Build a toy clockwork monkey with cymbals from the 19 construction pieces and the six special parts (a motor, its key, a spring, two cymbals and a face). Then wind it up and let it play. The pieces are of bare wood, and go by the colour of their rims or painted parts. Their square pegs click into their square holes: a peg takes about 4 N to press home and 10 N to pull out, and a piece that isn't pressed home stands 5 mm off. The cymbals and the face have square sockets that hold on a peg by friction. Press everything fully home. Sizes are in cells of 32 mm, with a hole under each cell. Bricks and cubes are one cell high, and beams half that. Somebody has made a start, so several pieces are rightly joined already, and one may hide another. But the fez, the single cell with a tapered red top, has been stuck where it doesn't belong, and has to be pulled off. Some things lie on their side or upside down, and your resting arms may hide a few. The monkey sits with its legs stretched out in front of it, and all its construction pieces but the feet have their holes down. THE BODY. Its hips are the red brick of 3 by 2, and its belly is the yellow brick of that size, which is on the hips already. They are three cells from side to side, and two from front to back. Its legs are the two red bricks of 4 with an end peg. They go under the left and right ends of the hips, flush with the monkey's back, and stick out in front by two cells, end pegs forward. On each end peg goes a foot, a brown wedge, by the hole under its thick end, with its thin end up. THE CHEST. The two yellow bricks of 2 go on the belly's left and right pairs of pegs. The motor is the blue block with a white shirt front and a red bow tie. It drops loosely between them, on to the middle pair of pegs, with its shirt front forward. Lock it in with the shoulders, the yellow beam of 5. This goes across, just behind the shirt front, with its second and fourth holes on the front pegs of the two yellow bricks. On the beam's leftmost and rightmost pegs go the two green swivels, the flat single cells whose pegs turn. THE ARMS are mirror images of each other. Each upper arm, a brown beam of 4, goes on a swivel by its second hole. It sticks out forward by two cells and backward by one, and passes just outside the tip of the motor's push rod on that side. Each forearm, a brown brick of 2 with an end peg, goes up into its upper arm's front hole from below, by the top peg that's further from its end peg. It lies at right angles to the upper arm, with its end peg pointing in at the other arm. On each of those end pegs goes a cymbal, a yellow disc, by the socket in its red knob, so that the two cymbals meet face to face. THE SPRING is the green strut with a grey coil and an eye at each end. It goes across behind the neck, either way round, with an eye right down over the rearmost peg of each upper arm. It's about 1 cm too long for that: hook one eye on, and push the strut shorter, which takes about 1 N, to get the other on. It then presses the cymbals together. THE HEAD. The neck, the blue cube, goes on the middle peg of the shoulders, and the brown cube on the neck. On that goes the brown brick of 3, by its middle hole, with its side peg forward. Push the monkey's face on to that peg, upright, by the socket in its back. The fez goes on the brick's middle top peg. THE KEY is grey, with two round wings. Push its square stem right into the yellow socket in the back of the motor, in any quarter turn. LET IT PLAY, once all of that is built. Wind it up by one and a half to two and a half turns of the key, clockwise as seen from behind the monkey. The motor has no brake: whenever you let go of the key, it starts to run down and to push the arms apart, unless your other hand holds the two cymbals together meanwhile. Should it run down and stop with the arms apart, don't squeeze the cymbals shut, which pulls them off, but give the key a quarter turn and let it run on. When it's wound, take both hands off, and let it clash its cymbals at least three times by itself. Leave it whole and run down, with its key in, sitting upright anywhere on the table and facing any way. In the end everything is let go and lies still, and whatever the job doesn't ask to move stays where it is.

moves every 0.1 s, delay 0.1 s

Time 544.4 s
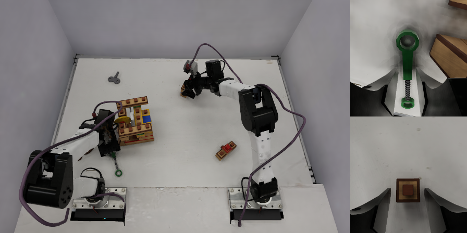C561 R515735417422552535542501591053 L435743338488596524592502538029

R493497507502501501488 L502501501500502499495
R494494507502501501488
R494492507502501501492
R494492507
R494492507
